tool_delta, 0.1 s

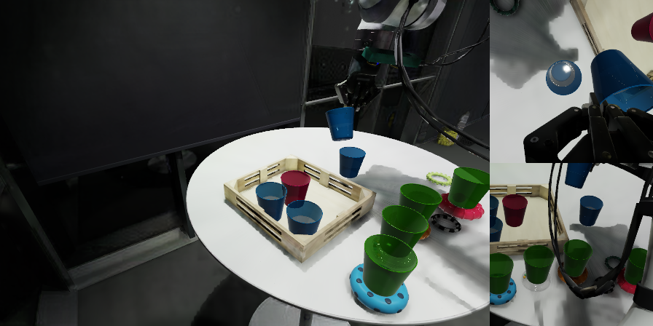R 298 239 696, -17 98 -9, -97 -18 -14, 6. Camera 448, -2 49 87, 100 4 0

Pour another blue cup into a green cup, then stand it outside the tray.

R471498502503481490494
